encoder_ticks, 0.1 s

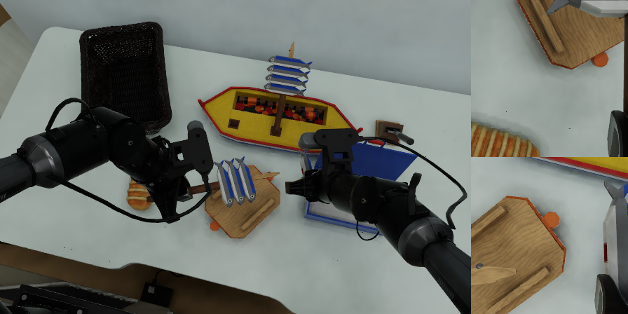R joints 23 104 -54 23 21 -16, 351 -108 163, 31 27 -91, 33 -93 -16, 19. L joints -27 95 -57 -16 48 44, 269 112 205, 3 -31 -95, -88 -46 12, 14. Camera 116 -16 823, 36 8 -93, 23 -97 0
2306,3236,1433,2311,2287,1871,19,1736,3130,1399,1861,2589,2545,14

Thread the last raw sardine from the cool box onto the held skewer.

2336,3214,1383,2217,2381,1930,8,1735,3132,1400,1859,2590,2542,0
